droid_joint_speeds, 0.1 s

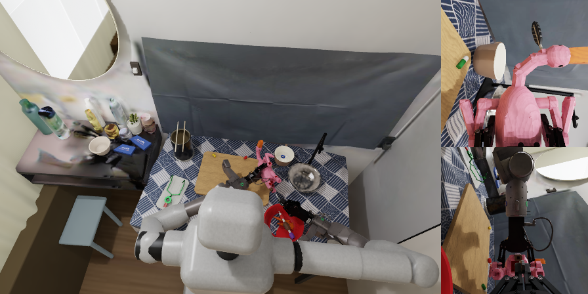R joints 29 99 -89 -113 -45 -25 -59, 273 -225 178, 54 84 0, 18 -12 98, 3. L joints -28 17 64 -103 -122 -19 22, 442 -161 151, 66 -72 -21, 18 -12 98, 62. Camera -181 10 1243, 56 4 -83, 7 -100 0

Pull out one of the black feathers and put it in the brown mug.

[0.06, 0.04, 0.11, -0.03, 0.38, -0.12, 0.45, 1.00, 0.18, 0.22, -0.06, -0.14, -0.17, 0.22, -0.43, 0.70]
